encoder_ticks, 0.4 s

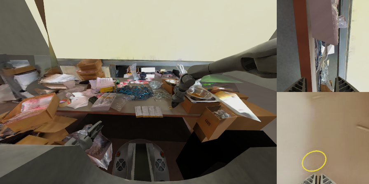R joints 26 -43 -140 -75 145 -41 -26, 363 -326 44, 26 -2 -97, -6 -100 1, 3. L joints 114 -1 -43 -95 -77 59 -37, 159 323 30, 94 -33 0, 0 0 100, 38. Base. Camera -237 23 564, 86 0 -51, 0 -100 0
2347,1561,450,1191,3701,1580,1750,3,3346,2037,1563,970,1167,2721,1631,38,0,0,2048

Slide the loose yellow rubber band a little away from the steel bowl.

2294,1630,464,1327,3696,1527,1808,4,3346,2037,1563,970,1167,2721,1631,39,0,0,2048
